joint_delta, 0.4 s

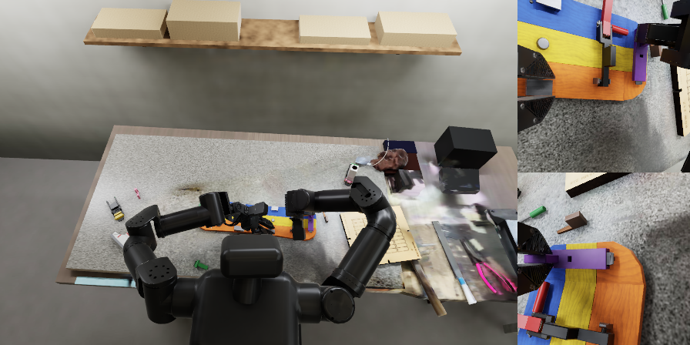R joints 72 -145 -44 -108 31 -6 70, 452 -239 53, 31 -39 -87, 7 92 -38, 10. L joints -58 38 -81 -109 37 41 -29, 367 -67 35, -2 -66 -75, -100 3 0, 20. Camera -151 -37 1344, 53 2 -85, 5 -100 0

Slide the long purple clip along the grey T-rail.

R502501500488493498503490 L501499497506497510506480
